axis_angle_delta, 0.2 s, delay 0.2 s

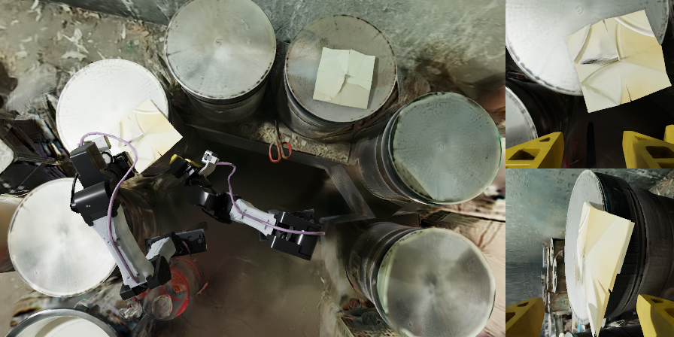R 274 108 961, 83 46 -32, -17 -34 -93, 64. L 280 259 1118, 42 9 -90, 25 -97 2, 39. Camera 132 -79 2111, 7 -3 -100, -17 -98 2

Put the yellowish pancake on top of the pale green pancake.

right position: -3.0 3.1 -2.5; rotation: 1.00 -0.04 0.02 13.7; gripper: 6.5
left position: 0.0 0.0 0.0; rotation: 0.16 -0.97 -0.20 0.1; gripper: 4.0
